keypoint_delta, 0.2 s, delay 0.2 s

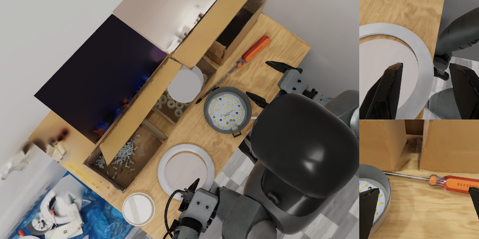R 189 945 242, -78 34 52, 56 2 83, 82. L 64 972 -8, 36 58 73, 90 -1 -44, 43. Camera 1010, 0 99 15, 100 0 0

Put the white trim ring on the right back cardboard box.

L500501501498499501507499498
